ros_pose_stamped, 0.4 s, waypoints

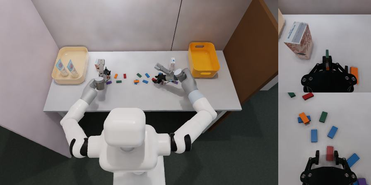R 586 -196 46, 41 60 -69, 85 -53 5, 39. L 688 207 49, 86 -3 -51, -3 -100 0, 6. Camera -193 -46 1184, 50 -1 -87, -3 -100 -1
right_pose: {position: {x: 0.5864, y: -0.1956, z: 0.0458}, orientation: {x: -0.798, y: -0.455, z: -0.355, w: 0.172}}
right_gripper: {position: 0.0387}
left_pose: {position: {x: 0.6878, y: 0.2074, z: 0.0486}, orientation: {x: 0.868, y: -0.014, z: 0.497, w: 0.008}}
left_gripper: {position: 0.0061}

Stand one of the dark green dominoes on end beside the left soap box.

right_pose: {position: {x: 0.5898, y: -0.2016, z: 0.0443}, orientation: {x: -0.819, y: -0.429, z: -0.339, w: 0.173}}
right_gripper: {position: 0.0378}
left_pose: {position: {x: 0.6963, y: 0.2105, z: 0.0424}, orientation: {x: 0.866, y: -0.011, z: 0.499, w: 0.003}}
left_gripper: {position: 0.0000}
